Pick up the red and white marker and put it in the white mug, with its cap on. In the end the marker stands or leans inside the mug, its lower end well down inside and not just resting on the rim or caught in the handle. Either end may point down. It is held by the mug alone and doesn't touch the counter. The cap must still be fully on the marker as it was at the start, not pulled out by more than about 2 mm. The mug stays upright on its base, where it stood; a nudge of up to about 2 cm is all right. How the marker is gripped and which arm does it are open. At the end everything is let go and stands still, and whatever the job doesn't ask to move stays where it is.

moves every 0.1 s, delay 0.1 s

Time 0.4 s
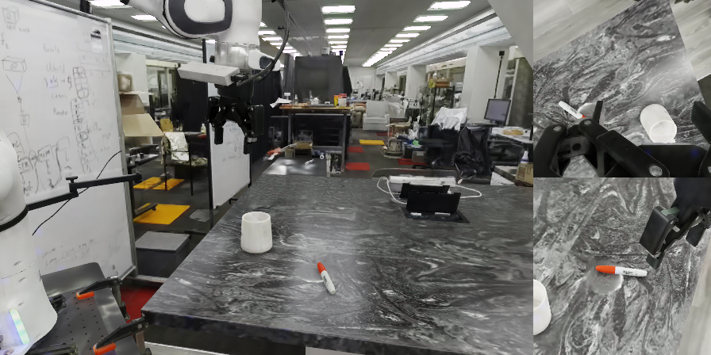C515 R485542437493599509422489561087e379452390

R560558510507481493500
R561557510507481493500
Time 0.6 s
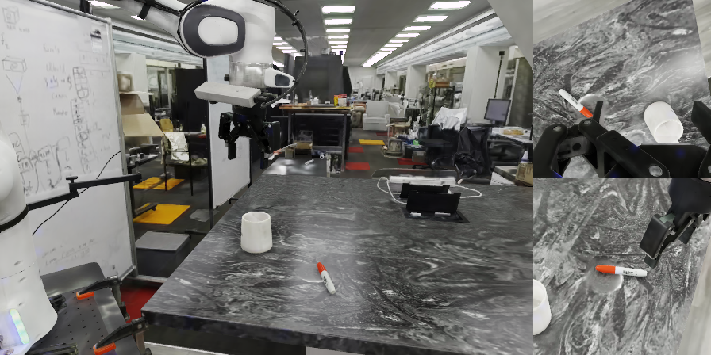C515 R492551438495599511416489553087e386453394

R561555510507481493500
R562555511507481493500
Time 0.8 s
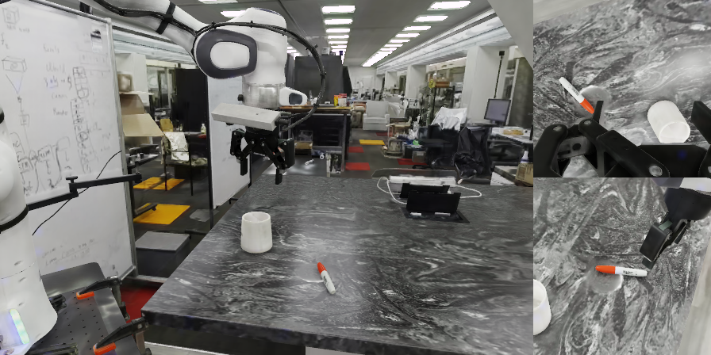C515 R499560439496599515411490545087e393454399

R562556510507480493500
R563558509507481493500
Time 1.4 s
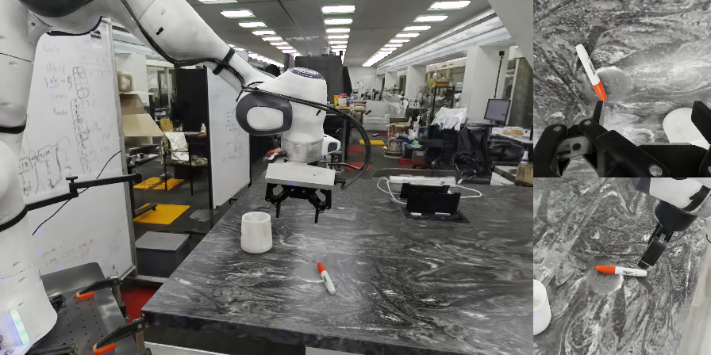C515 R521586442498597525402494517087e417466412

R556566509510481494500
R554568509510481495500
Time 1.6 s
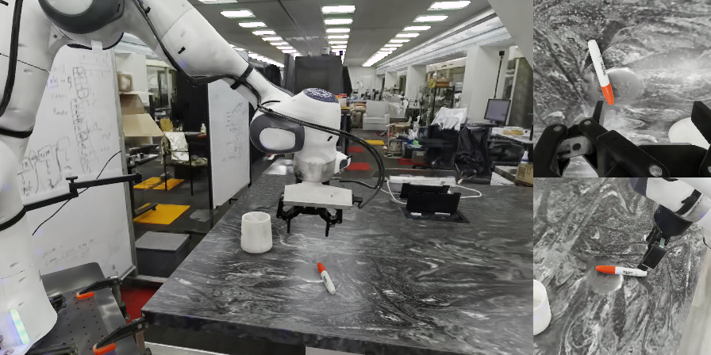C515 R527595443497596529400495507087e426473414

R547559508509484495500
R539550508508487496500
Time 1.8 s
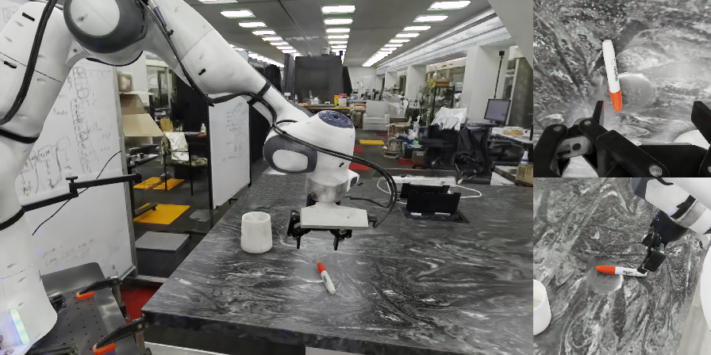C515 R532606443496595532400497498087e434480414

R529530508507492497500
R520512508505496497500
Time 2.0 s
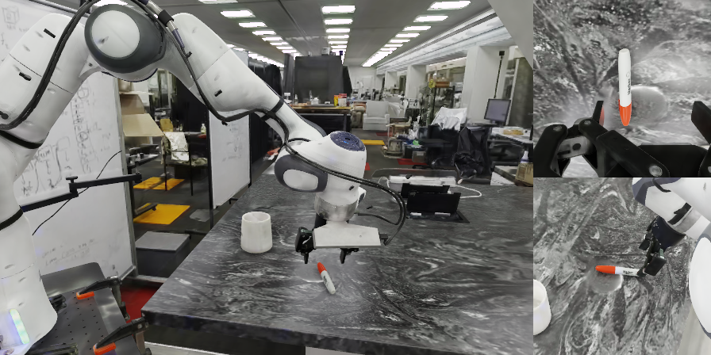C515 R536613444495594534400498493087e439486414

R514500507504498498500
R510493506504499498500
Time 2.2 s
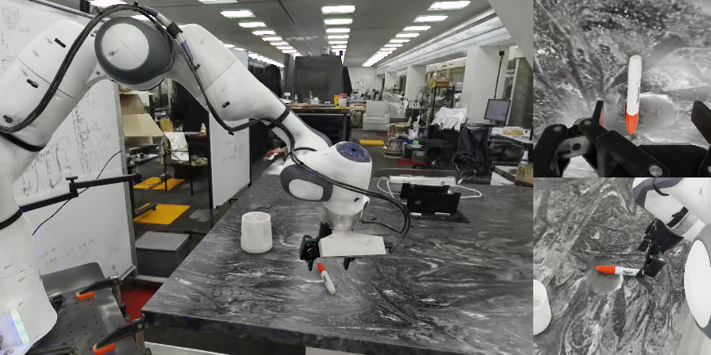C515 R538615444496594534400498492087e441489414

R507492505503499499500
R505494503503499499500
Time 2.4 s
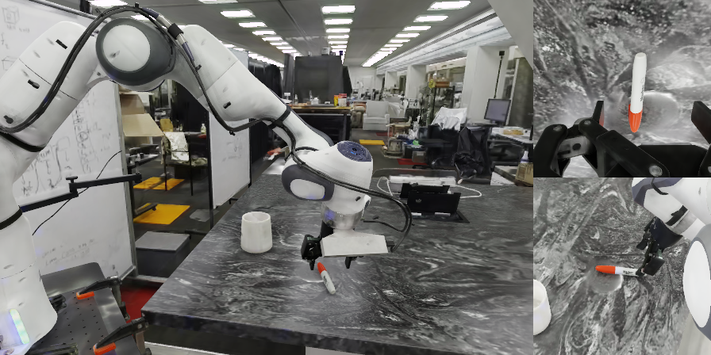C515 R539614445496594535400499492087e441489414

R503496503503499500500
R502496503503499500500
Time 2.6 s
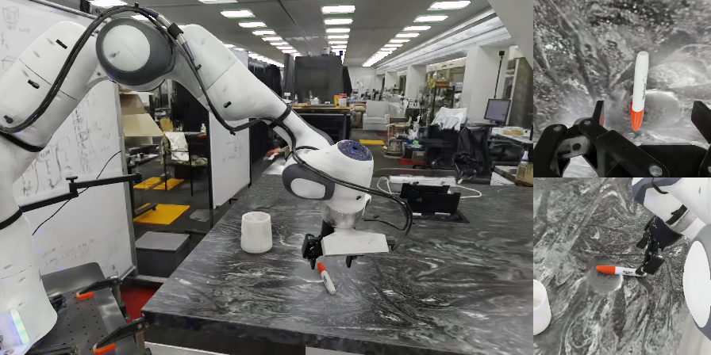C515 R539614445496594535400499492087e441489414

R502496503503499500500
R502496502503499500500
R502496502503499500500
R502496502503499500500
R502496502503499500500
R502496502503499500500
R502497502
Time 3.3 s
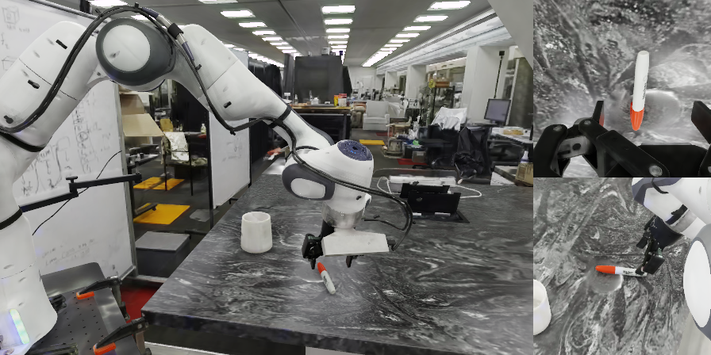C515 R539614445497593535400500491087e441489414

R501497502
R501499501
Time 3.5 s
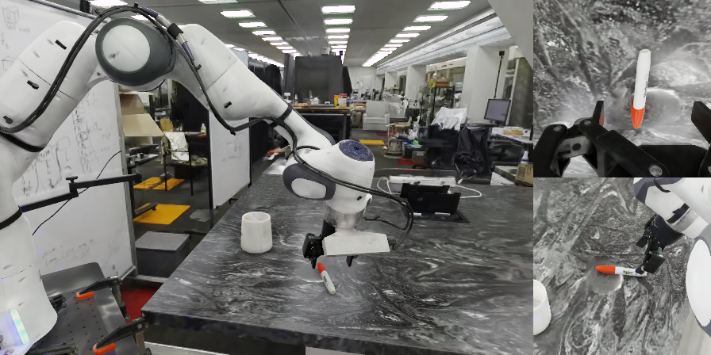C515 R539613445496593537400500491087e441489413

hold
hold
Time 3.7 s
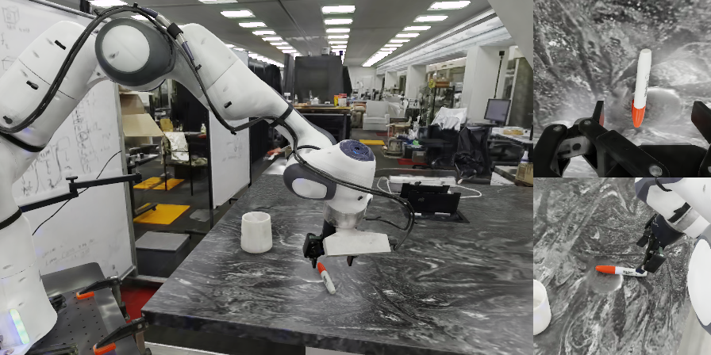C515 R539613445496593537400500491087e441489413

hold
hold
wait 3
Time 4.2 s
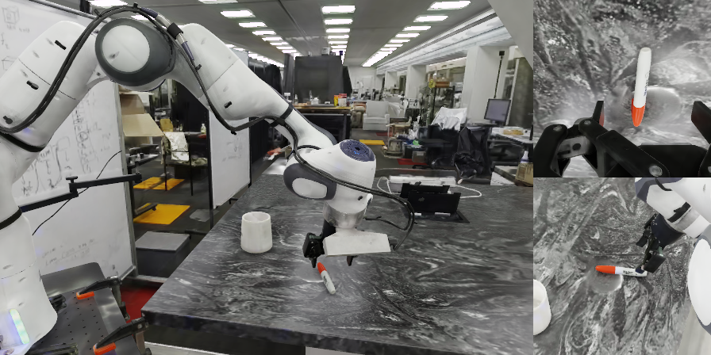C515 R539613445496593537400499491087e441489413

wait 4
R499509498500500500460
R499518496500500500460
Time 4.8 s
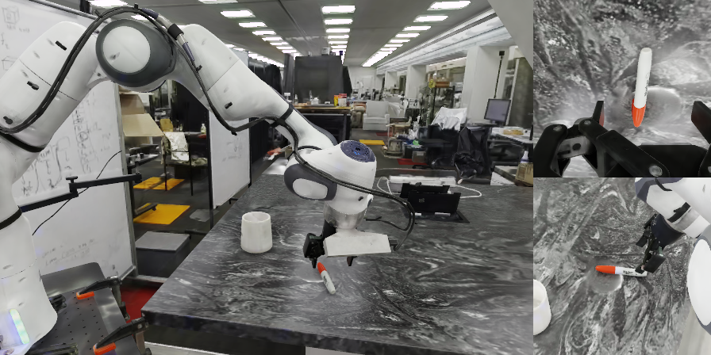C515 R539613445496593537400499491085e441490413

R499519495500500500463
R501522495500500499474
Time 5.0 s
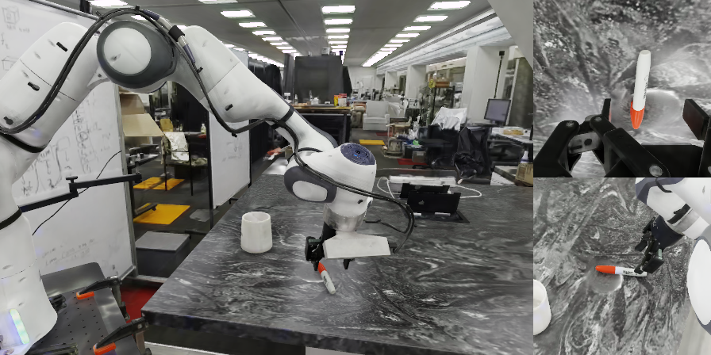C515 R538616445495592538400498490064e442491413

R503520497499501499484
R504518498499501498494
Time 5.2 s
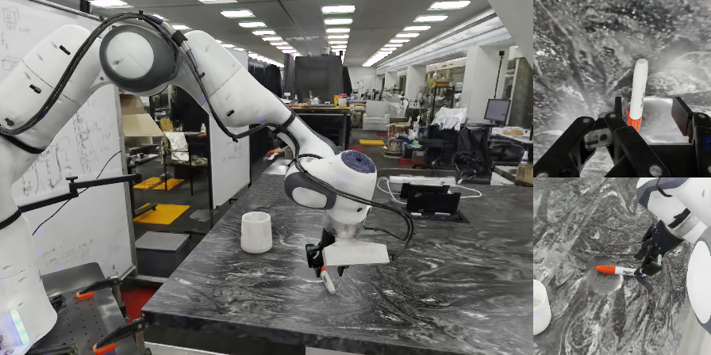C515 R538619444494592538401497490048e443492413

R505515499
R506513499499501497500
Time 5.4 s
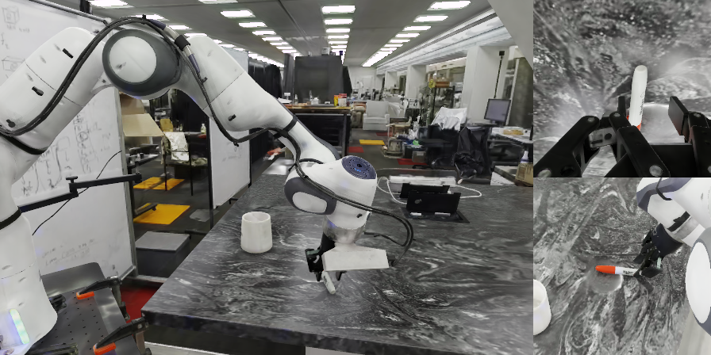C515 R538621444493592538401497490048e444494413

R506512499499501497500
R507512498499501497500
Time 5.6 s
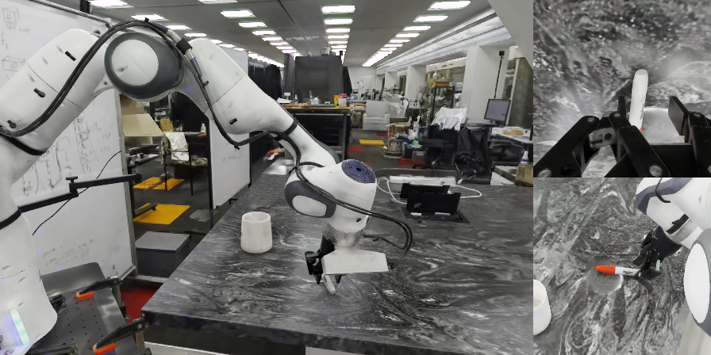C515 R537623444493592538401497490048e444495413

R507512498499501497500
R506511498498501497500
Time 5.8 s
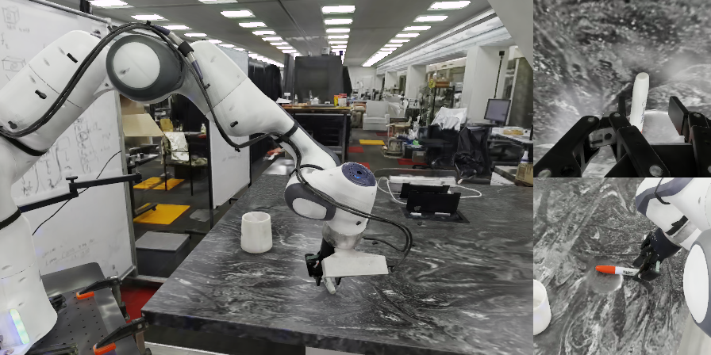C515 R538624444493592539401497490048e445496413

R506508498498501497500
R506505499498501496500
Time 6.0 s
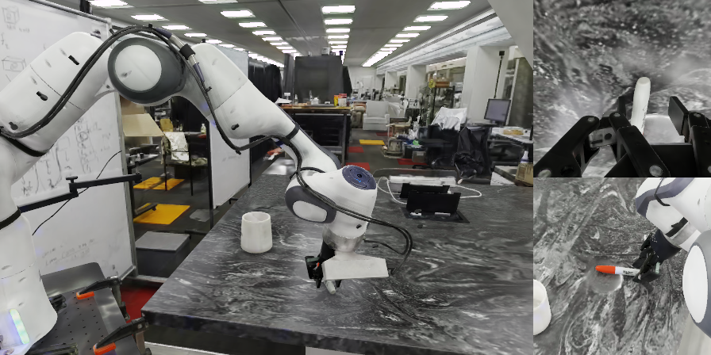C515 R538626444493592539401497490048e445496413

R506503499498501496500
R506502499498501497500
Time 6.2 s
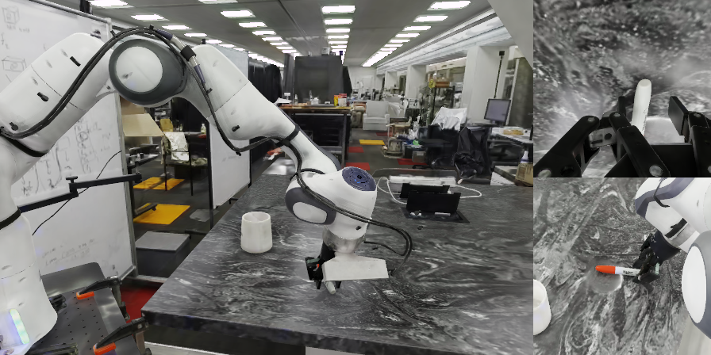C515 R538626444493592538401497490048e446497413

R505502498499501497500
R505502498499501497500
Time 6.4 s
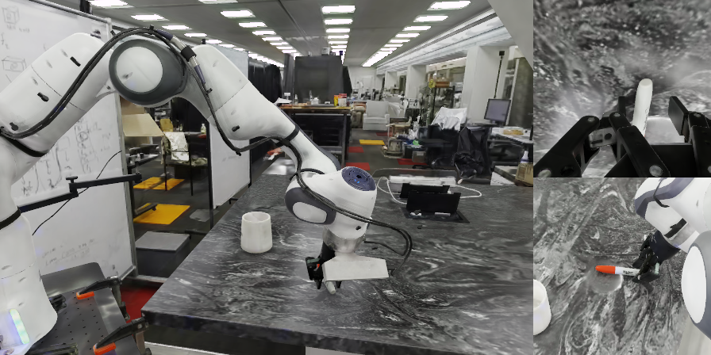C515 R538626444494592539401497490048e446497413

R504502498499501497500
R504502498498501497500
R504502498498501497500
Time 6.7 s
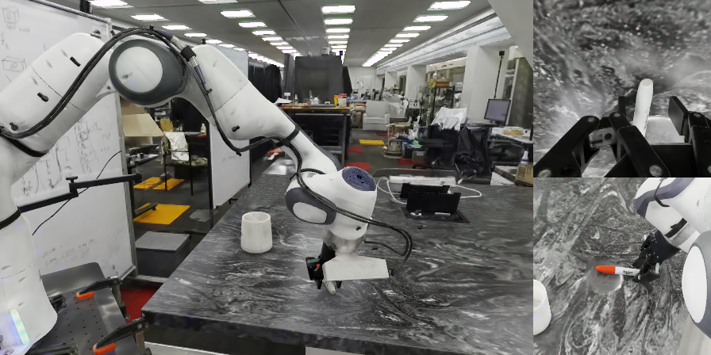C515 R538626444494592539401497490048e446497413

R504502498498501497500
R504502498498501497500
R504502498498501497500
R504502498498501497500
R502502499
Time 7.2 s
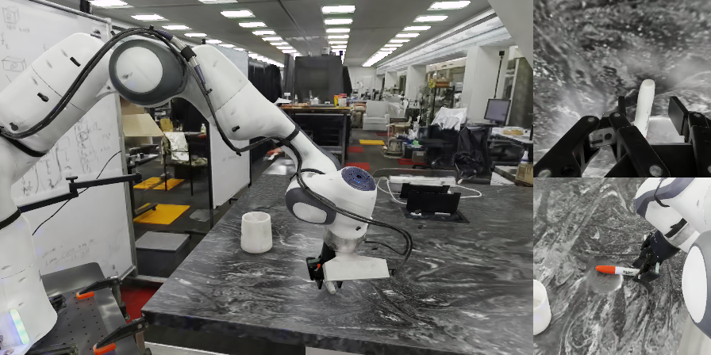C515 R539626444495592538400499490048e446497413

R500502499
R498501499
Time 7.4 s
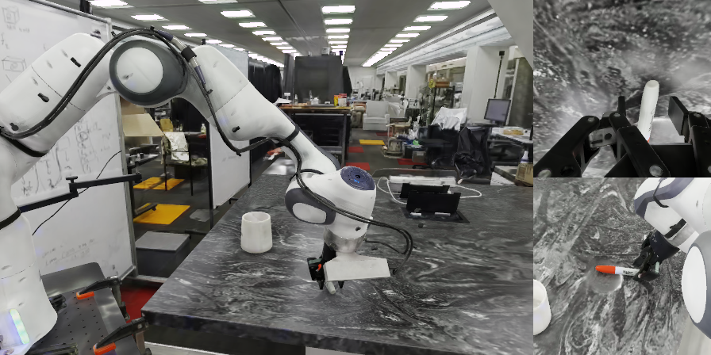C515 R540626444496592538400500490048e446497413

R497501499
R497500499
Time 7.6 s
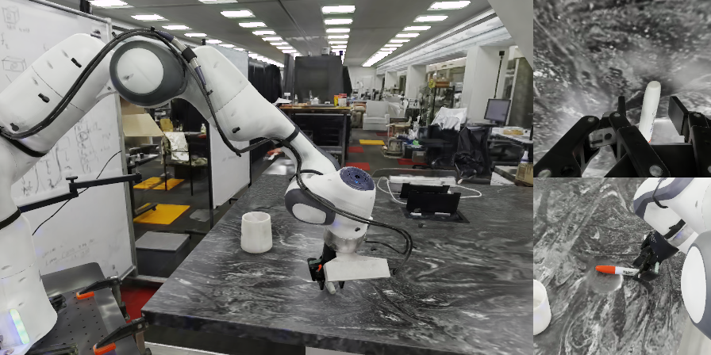C515 R540626444497592538400500491048e446497413

R497500499
R496500499499500501460
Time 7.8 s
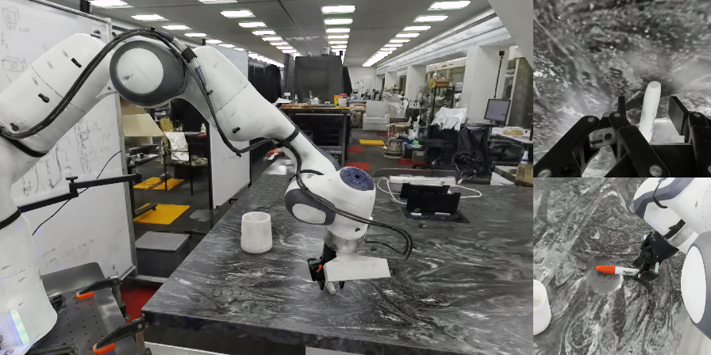C515 R540626444497593538400500491048e446497413

R496500499499500501460
R496500499499500501460
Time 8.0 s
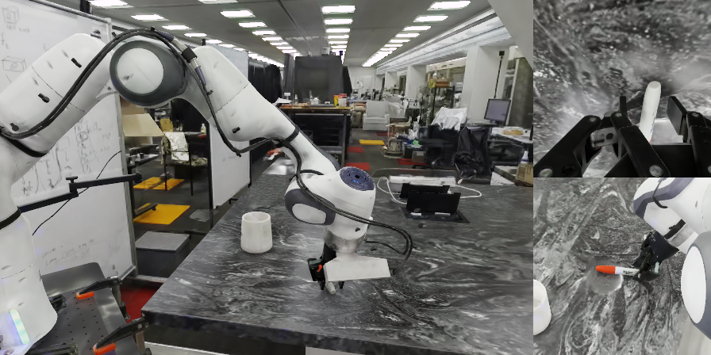C515 R540626444497593538400500491035e446497413

R496500499499500501465
R496500499499500501475
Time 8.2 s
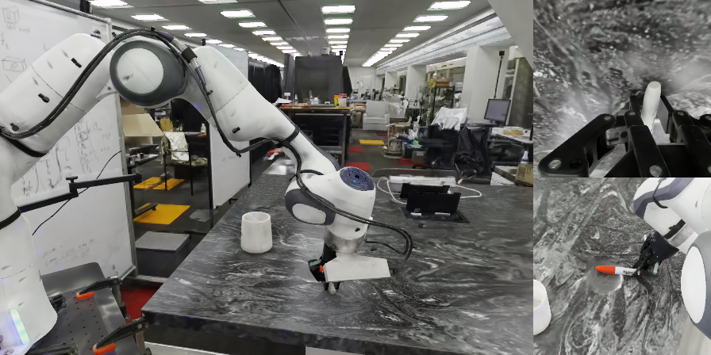C515 R540626444497593538400500491016e446497413

R496500499499500501484
R497500499499500501485
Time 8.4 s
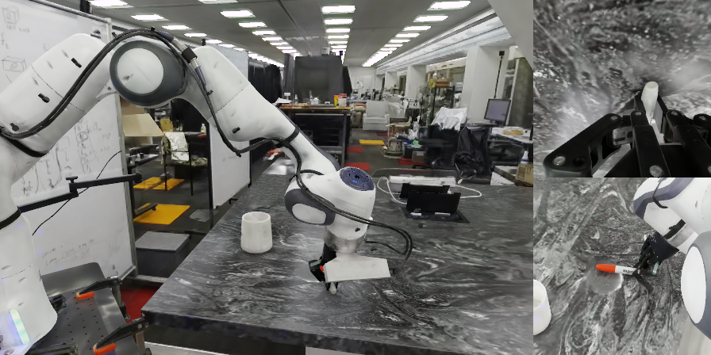C515 R540626444497593538400500491016e446497413

R497500499499500501485
R497500499
R497500499
R497500499
R497500499
R496489499
R496477499
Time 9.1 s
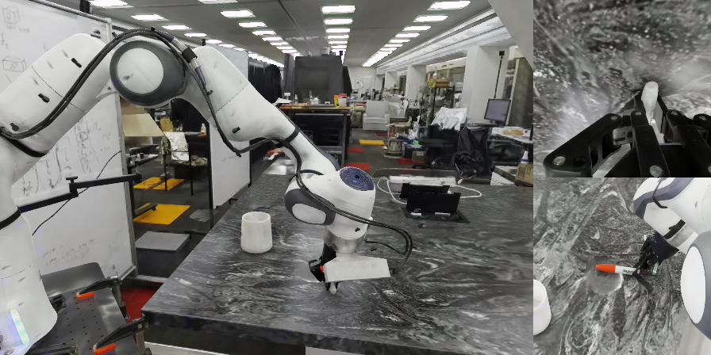C515 R540626444497593538400500491016e446497413

R494454502493498500490
R491432504486496499490
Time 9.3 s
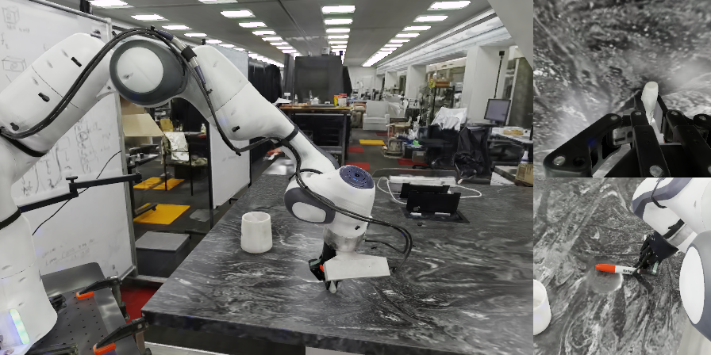C515 R540624444497593535401500490016e444495414

R485418510480495498490
R479412516476494497490
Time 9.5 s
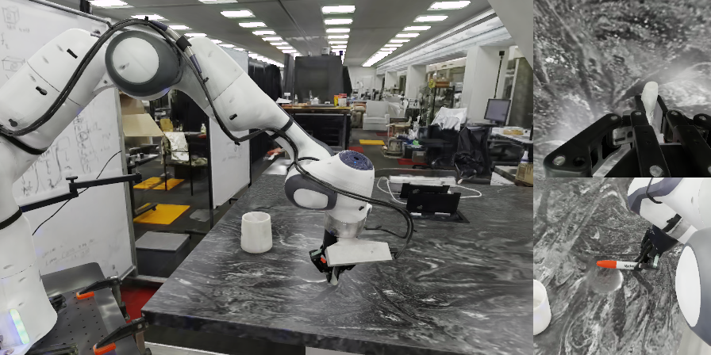C515 R540615445497597526401501487016e440490417

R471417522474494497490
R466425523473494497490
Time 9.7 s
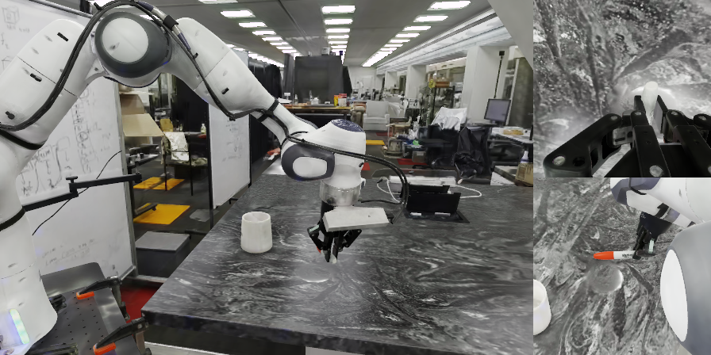C515 R538602449499599512402501482009e434484422

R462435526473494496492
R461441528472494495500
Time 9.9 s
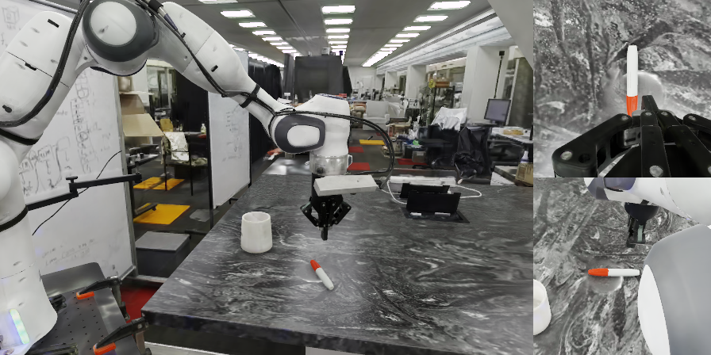C515 R533591454501600497402500478000e426478426

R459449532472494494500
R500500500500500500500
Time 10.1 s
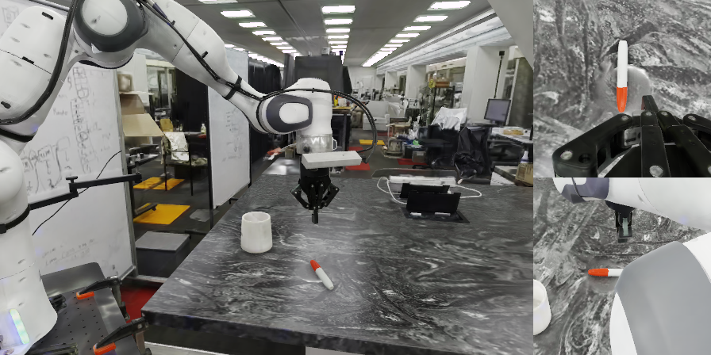C515 R527583459505598483403500474000e421475429

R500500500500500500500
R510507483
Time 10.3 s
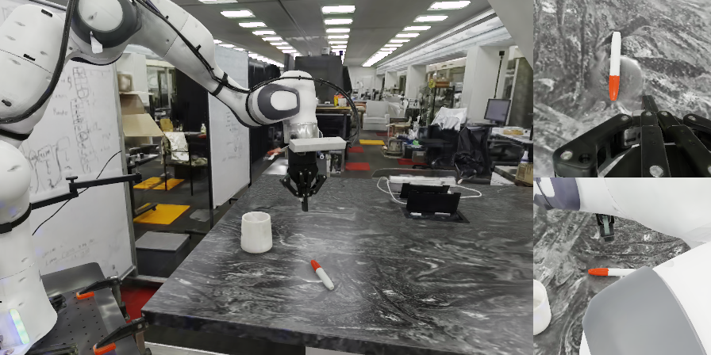C515 R525583462504598482403499474000e419475431

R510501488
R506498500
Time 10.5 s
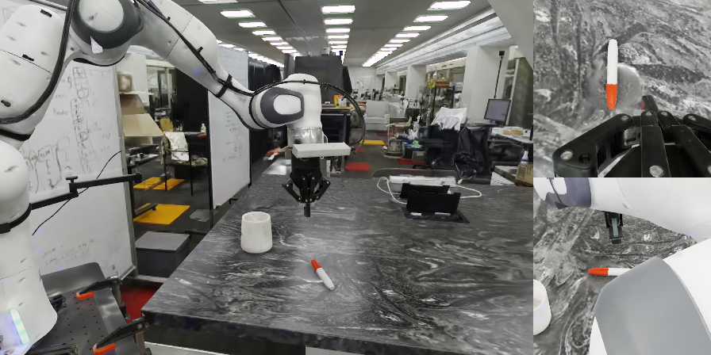C515 R526584458503598482403499476000e420475430

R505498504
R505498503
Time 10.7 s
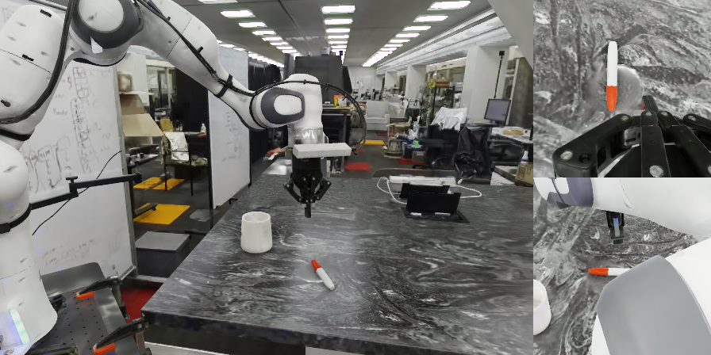C515 R526584459503598482403499476000e420475430

R506498503
R506498503
R506498502
R511507500505498500540
R517517497509498501540
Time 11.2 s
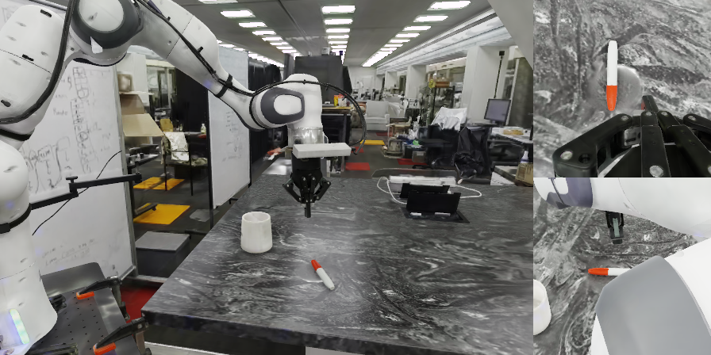C515 R526584459503598482403499476003e420475430

R526535494516499502540
R533550491521500504540
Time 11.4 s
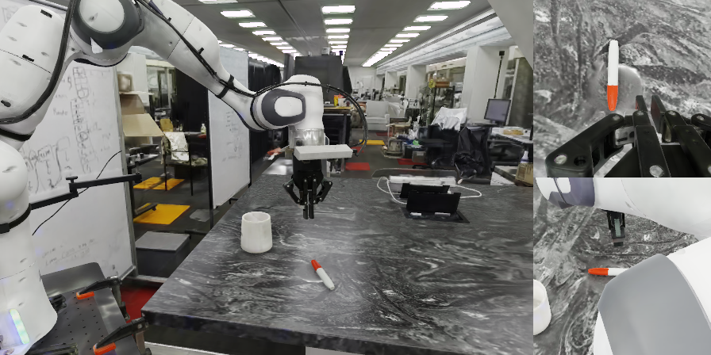C515 R528587458502599486403499475022e422476429

R536561490524500504540
R537565491525501504540
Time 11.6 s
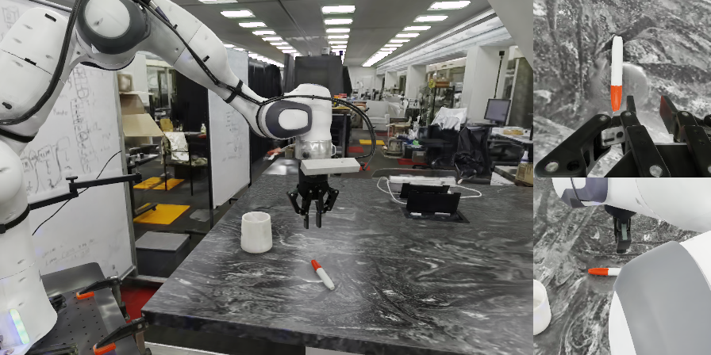C515 R530595455499600497403498476041e427479427

R534556498523500503540
R530546504520500502537
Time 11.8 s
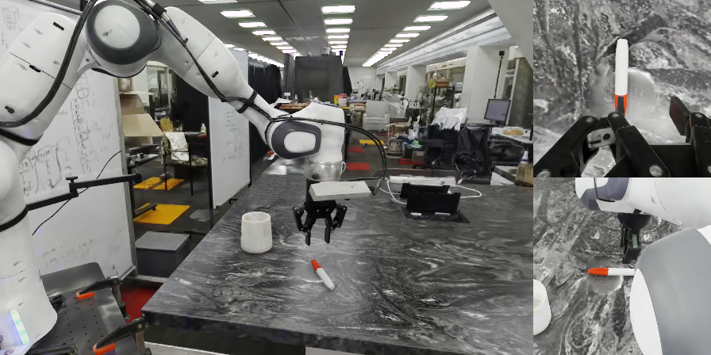C515 R533605452496600508403498477060e433484424

R525526509514499500528
R520511512509499498518
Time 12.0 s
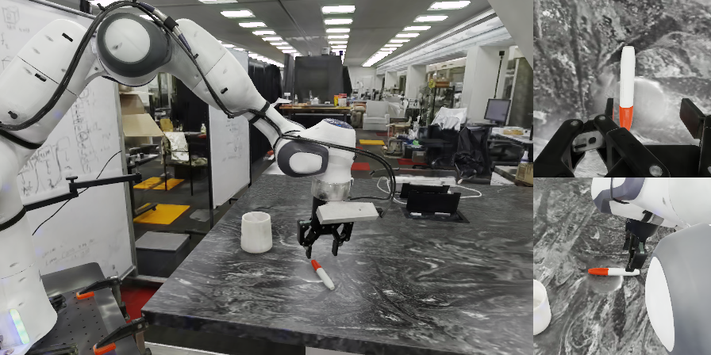C515 R535612451494599514403497477078e437488422

R517500514506499497509
R515496513505499497500
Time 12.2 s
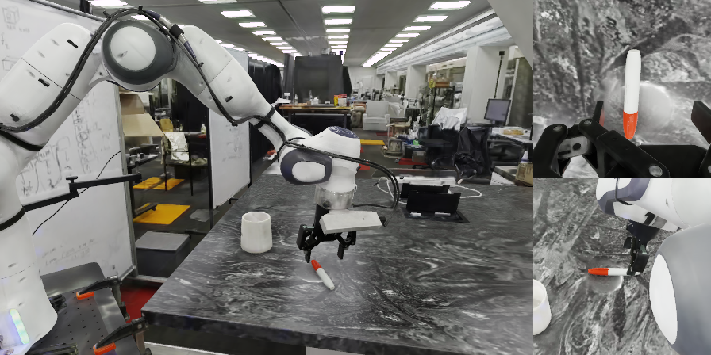C515 R536613452494599515403498477087e438489421

R513496511505499498500
R513497507504500498500
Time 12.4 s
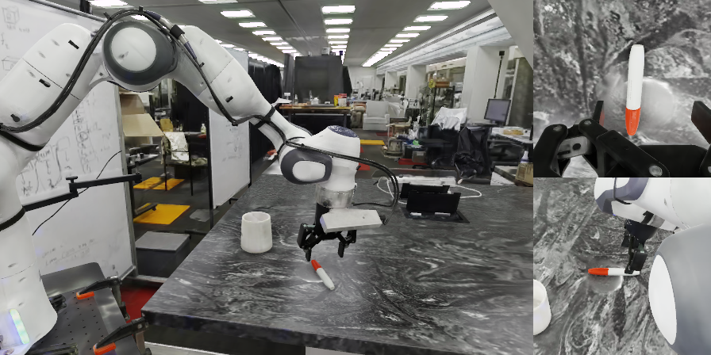C515 R536612453494599516403498477087e438489421

R512498506504500498500
R511499506504500498500
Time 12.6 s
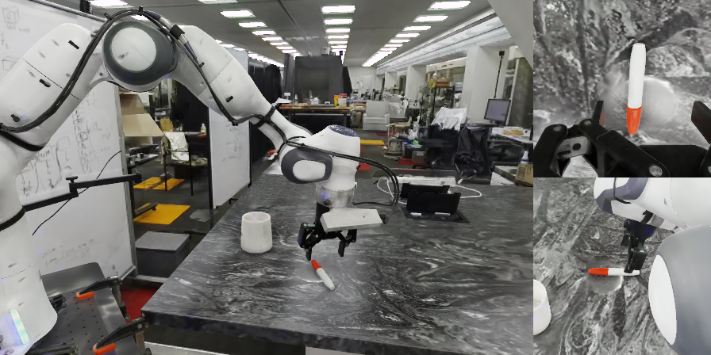C515 R537612453494599516403498477087e438489421

R511499506504500498500
R511499506504500498500
R511499506504500498500
R511499506504500498500
R510499505504499499500
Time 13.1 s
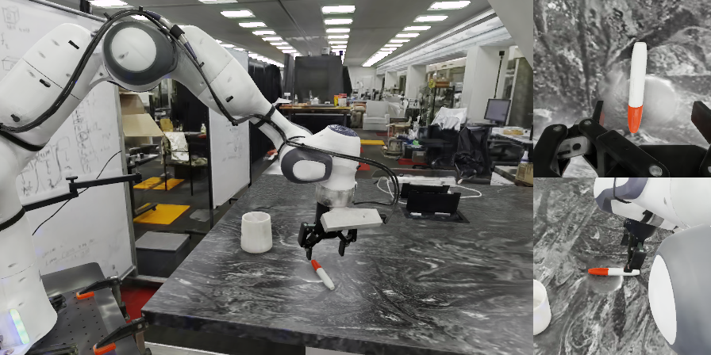C515 R537612454495598517403499477087e438489421

R508500502
R506501501
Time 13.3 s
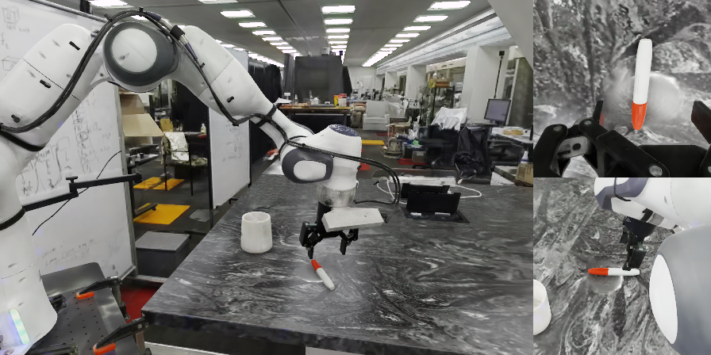C515 R539612454496598519403500477087e439490421

R503501500
hold
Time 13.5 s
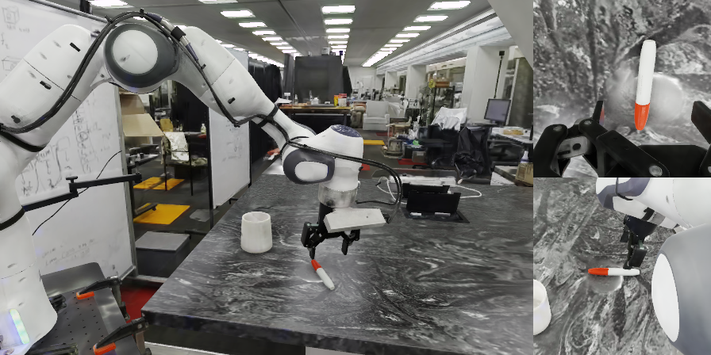C515 R539612454496598519403501477087e439490421

hold
hold
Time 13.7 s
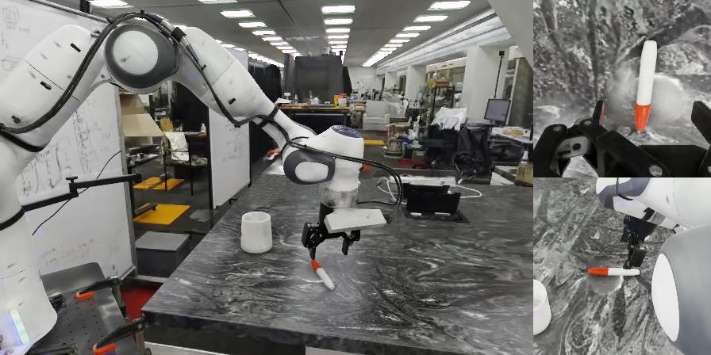C515 R539612454496598519403501476087e439490421

hold
hold
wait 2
